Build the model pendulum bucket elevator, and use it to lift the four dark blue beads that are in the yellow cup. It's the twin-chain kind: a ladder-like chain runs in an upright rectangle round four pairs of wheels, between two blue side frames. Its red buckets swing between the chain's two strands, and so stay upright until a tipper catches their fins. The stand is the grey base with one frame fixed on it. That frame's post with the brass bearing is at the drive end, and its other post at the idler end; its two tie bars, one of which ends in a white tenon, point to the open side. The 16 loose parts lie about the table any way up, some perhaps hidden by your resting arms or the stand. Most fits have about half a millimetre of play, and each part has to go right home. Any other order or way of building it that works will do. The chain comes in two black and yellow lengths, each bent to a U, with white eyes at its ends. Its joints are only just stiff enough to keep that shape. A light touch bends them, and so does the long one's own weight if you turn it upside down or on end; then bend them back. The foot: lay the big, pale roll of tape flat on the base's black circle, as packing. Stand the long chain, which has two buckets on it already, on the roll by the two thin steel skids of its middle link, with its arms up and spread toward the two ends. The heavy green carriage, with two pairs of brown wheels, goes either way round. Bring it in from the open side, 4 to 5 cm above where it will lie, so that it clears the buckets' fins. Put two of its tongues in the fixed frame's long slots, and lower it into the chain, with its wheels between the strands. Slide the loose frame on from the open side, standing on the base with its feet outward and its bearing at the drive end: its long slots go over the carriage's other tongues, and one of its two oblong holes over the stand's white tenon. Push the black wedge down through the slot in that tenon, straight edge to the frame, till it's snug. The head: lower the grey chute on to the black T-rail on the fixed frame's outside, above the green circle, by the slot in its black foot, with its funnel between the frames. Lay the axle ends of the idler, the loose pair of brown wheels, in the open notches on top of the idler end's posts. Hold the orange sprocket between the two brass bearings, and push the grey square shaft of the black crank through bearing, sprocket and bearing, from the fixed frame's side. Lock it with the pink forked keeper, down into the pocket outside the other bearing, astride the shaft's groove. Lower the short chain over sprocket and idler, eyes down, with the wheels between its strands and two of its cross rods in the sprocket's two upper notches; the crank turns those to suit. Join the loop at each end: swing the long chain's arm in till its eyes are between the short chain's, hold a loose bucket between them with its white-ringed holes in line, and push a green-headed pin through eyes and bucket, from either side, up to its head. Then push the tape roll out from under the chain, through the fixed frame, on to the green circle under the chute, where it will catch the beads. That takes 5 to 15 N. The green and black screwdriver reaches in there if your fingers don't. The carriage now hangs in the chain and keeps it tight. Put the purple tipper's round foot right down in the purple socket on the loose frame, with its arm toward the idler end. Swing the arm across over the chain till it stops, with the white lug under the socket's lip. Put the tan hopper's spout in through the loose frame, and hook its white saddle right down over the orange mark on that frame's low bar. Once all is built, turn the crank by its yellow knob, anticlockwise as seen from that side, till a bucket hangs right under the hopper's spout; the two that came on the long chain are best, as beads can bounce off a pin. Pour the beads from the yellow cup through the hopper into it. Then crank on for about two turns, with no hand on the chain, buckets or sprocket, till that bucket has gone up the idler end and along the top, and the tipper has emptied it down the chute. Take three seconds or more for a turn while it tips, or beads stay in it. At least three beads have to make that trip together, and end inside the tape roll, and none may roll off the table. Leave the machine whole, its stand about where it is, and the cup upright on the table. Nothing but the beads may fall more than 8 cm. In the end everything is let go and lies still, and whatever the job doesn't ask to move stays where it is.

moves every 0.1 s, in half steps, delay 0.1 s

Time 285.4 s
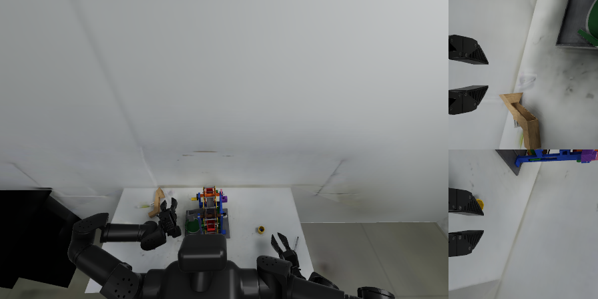C548 R580771339483544588593478529025e615673250 L425769388478550584406513468037e366704312

R530540448488536511500 L478510493486476474500
R527540448488536514500 L479508496489476473500
R528540447488536514500 L479510496488478475500
R530540448490534512500 L479510496486478474500
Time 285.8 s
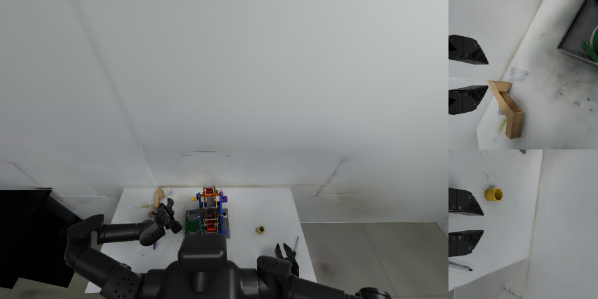C548 R588780327505551586599488501025e616678249 L419772387475564573419526448037e364704309

R532542447490536512500e502530487 L477506499487476472500
R532542447490536512500e501530484 L476504501489474473500
R529536452491532511500 L477504502489478476500
R522530459492528509500 L483504501492482480500
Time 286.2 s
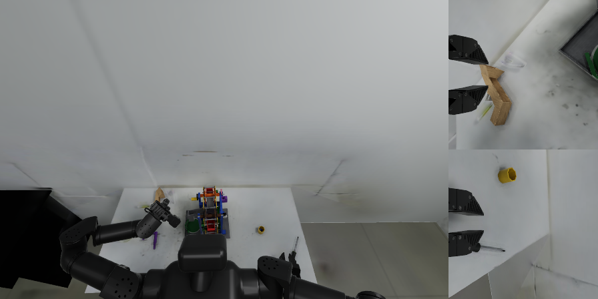C548 R595787317522558578597495477025e617683247 L414775385476576560435533432037e362704305

R516526468493522507500 L484502502493486486500
R509516482497512505500 L493500503497492491500
R509512487498510503500 L493498503497494493500
R511512483495512504500 L494502501496492492500
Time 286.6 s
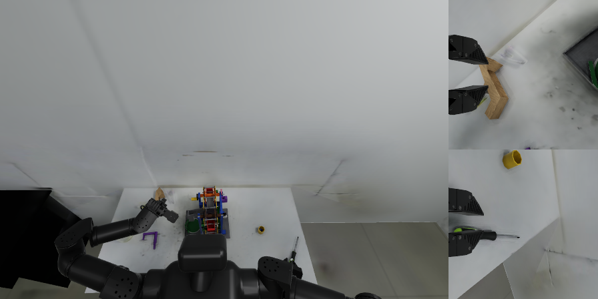C548 R599792311529562573593498464025e617687247 L411776385478581554445535424037e361704302

R508512484495510504500 L493500503498492492500
R504510486498508503500 L496498502500494493500e497508491
R505510489498508503500 L497502501497496493500
R507510490498508503500 L498504499496496495500
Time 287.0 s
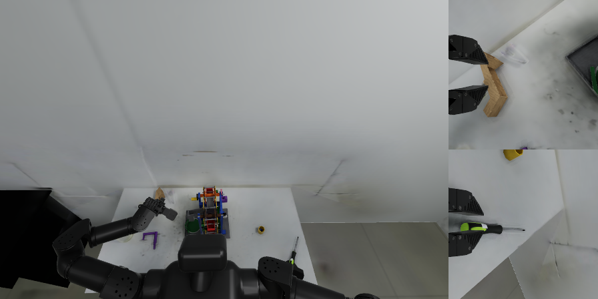C548 R601794308533564569591499458025e617688246 L410777385479583551451536421037e361704301

R505506489498506503500 L497502501498496496500
R505508489497506501500 L498502499498496496500
R504508491497506501500 L497502501499498494500
R502504494
